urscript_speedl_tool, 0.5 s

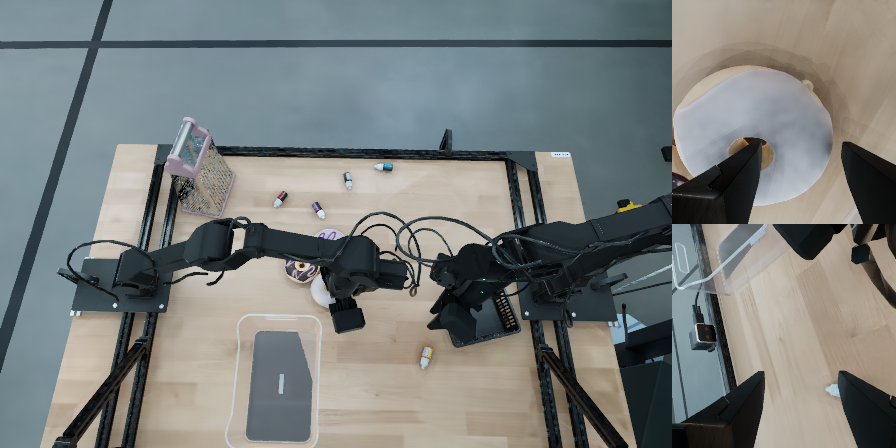R 188 849 189, -57 75 -33, 30 56 77, 40. L -3 999 268, -19 98 -4, 24 0 -97, 41. Camera 1034, 0 91 41, 100 0 0

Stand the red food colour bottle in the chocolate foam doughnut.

speedl(in_tool([0.000, 0.000, 0.000, 0.00, 0.00, 0.00]), a=5) # right
rq_move(127) # right
speedl(in_tool([-0.004, 0.000, -0.040, 0.00, 0.01, 0.00]), a=5) # left
rq_move(146) # left
